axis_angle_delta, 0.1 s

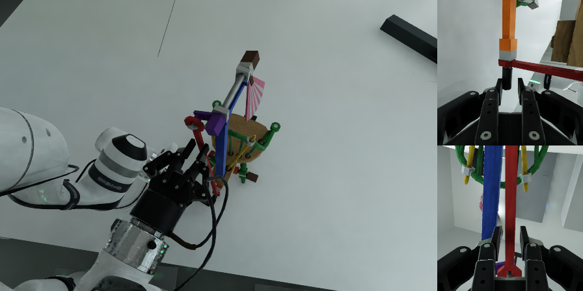R 332 71 348, 95 -32 -5, 31 94 -12, 27. L 304 53 49, -26 -85 -45, -10 -44 89, 25. Camera 140 8 756, 45 5 -89, 14 -99 1

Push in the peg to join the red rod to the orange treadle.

right position: 0.2 0.1 0.5; rotation: 0.13 -0.82 0.56 1.0; gripper: 2.8
left position: -0.6 0.2 -0.1; rotation: 0.75 -0.63 -0.20 0.4; gripper: 2.5
